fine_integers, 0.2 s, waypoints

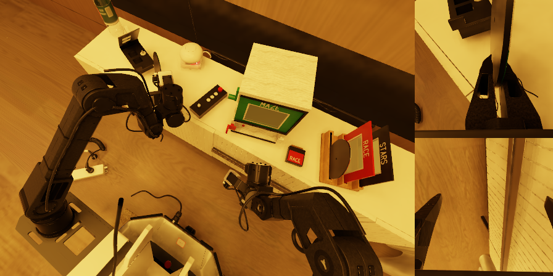R 361 -117 201, 39 2 -92, 92 -3 39, 101. L 464 350 349, 55 80 -24, 78 -59 -22, 4. Camera 183 -33 919, 32 21 -92, 54 -84 0
36144,-11688,20146,20383,19782,4335,10051,46403,35036,34917,-19000,-7470,-13193,402

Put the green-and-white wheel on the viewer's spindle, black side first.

36970,-10659,16640,19744,20229,4043,10099,47350,35436,35191,-18318,-9299,-14232,0
